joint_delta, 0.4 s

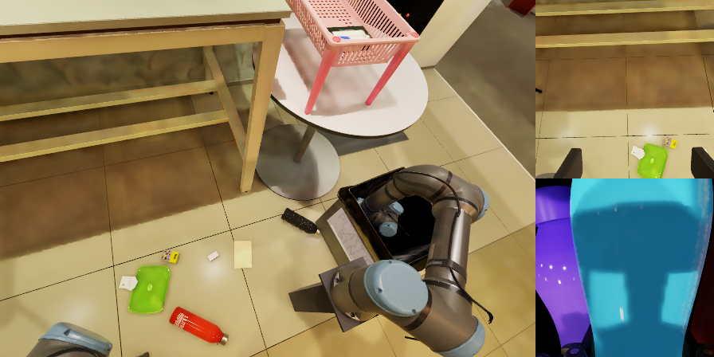R joints -143 -186 -80 -27 96 -54, 184 -808 83, -12 34 -93, -3 -94 -34, 63. L joints -46 -53 -110 -86 72 41, 371 439 1053, 48 0 -88, -2 -100 -1, 88. Camera 86 -14 1394, 40 -29 -87, -34 -93 15

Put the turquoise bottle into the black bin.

R500493507499500500471 L500500500500500500501
